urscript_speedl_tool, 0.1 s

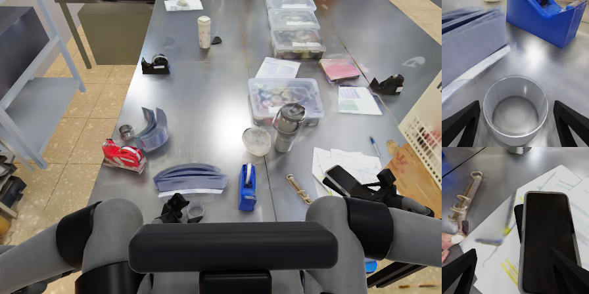R 487 758 454, -52 54 66, 79 2 61, 70. L -78 811 406, 70 40 59, 65 -1 -76, 70. Camera 851, 2 76 65, 100 -2 0

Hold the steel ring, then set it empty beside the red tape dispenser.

speedl(in_tool([0.021, -0.042, 0.027, 0.12, 0.02, -0.10]), a=5) # right
rq_move(56) # right
speedl(in_tool([-0.015, -0.003, 0.009, 0.03, -0.01, 0.00]), a=5) # left
rq_move(53) # left
